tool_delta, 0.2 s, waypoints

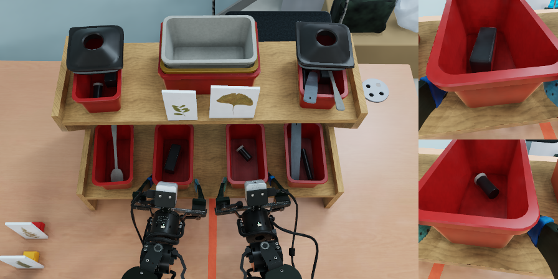R 83 884 336, -12 26 96, 99 0 13, 92. L -84 887 333, 10 28 96, 99 1 -11, 91. Camera 1019, 0 90 45, 100 0 0

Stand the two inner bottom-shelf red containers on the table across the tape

R500501512500499500460 L502497512500500499460
